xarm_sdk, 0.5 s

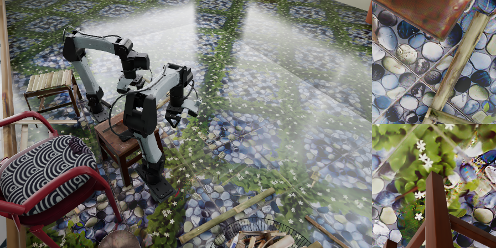R 208 -194 342, -1 0 -100, -80 -60 0, 94. L 162 115 331, 1 0 -100, -57 82 0, 75. Camera -249 -813 1072, 45 55 -71, 77 -63 0
right.set_servo_cartesian([207.6, -194.2, 341.7, 179.9, 0.4, -53.4])
right.set_gripper_position(813)
left.set_servo_cartesian([162.1, 114.8, 331.1, -179.8, 0.3, -145.2])
left.set_gripper_position(647)

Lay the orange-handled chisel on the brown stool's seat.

right.set_servo_cartesian([207.7, -194.0, 341.9, 179.8, 0.4, -53.4])
right.set_gripper_position(821)
left.set_servo_cartesian([208.5, 158.1, 341.4, -180.0, 0.0, -131.5])
left.set_gripper_position(783)
